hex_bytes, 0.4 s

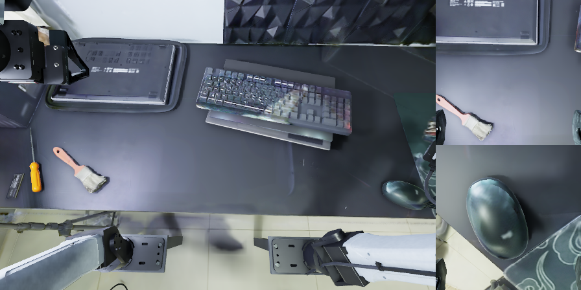R 501 472 94, -4 100 7, 66 -3 75, 98. L -264 254 236, 3 88 48, 100 -2 -3, 98. Camera 571, 0 92 39, 100 0 0

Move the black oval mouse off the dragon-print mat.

7F080981C7F27FC7EE000800800800800800800000
